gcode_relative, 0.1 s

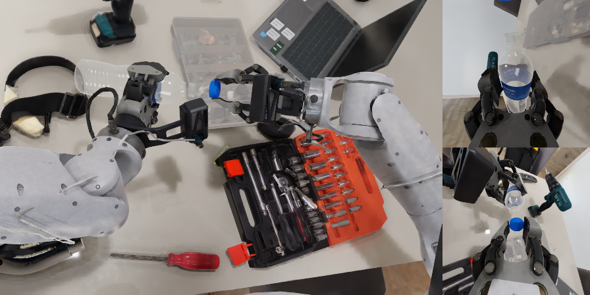R 464 -58 218, 30 84 -46, 90 -8 43, 28. L 493 41 170, 86 -44 -27, -42 -28 -86, 60. Camera 148 204 797, 32 -38 -87, -11 -92 37

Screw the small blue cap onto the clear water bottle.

T1 G91 G1 X0.0 Y2.5 Z-0.4 A0.3 B-0.3 C0.2 S0.0
T2 G91 G1 X0.0 Y0.4 Z-0.2 A0.0 B0.0 C0.0 S19.3
